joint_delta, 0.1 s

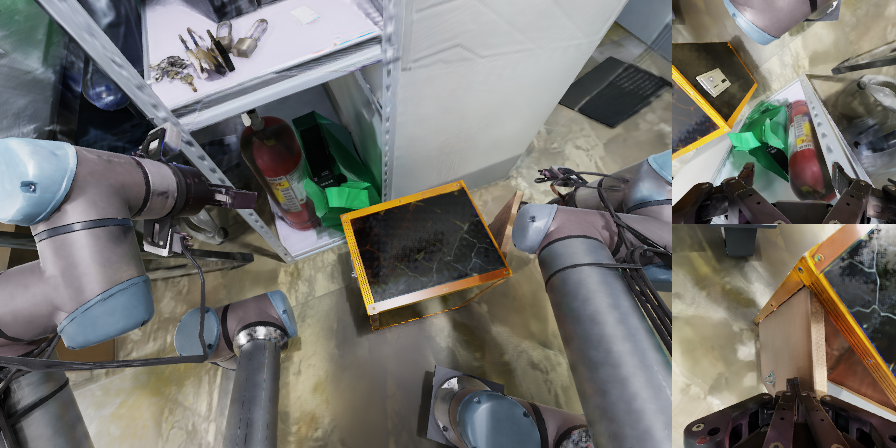R joints -88 -81 -123 -63 110 18, 407 -342 374, 5 33 -94, 25 91 33, 0. L joints -60 -34 -115 -96 75 29, 262 230 606, 49 -2 -87, 3 100 -1, 88. Camera 58 -90 1048, 37 23 -90, 26 -96 -14

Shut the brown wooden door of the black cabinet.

R509484509504515496500
